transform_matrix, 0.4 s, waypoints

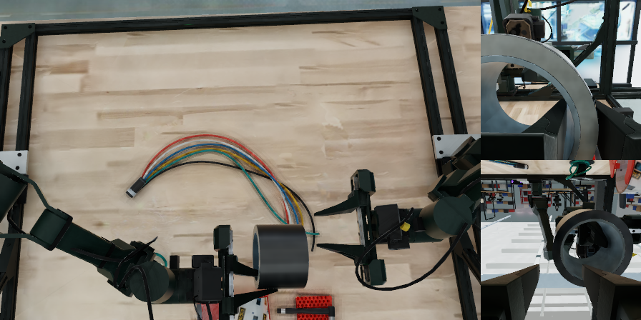R -123 -148 168, 0 100 -1, -100 0 -1, 47. L -207 -56 164, -2 -100 5, -100 2 -2, 17. Camera -234 -5 953, 29 -1 -96, -4 -100 0
right matrix: 0.006 -1.000 0.001 -0.123 -0.013 0.001 1.000 -0.148 -1.000 -0.006 -0.013 0.168; gripper: 0.047
left matrix: -0.014 -1.000 -0.020 -0.207 0.047 0.020 -0.999 -0.056 0.999 -0.015 0.046 0.164; gripper: 0.017

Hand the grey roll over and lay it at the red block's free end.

right matrix: 0.004 -1.000 0.001 -0.123 -0.010 0.001 1.000 -0.148 -1.000 -0.004 -0.010 0.168; gripper: 0.046
left matrix: -0.002 -1.000 -0.009 -0.209 0.122 0.009 -0.993 -0.063 0.993 -0.003 0.122 0.171; gripper: 0.000
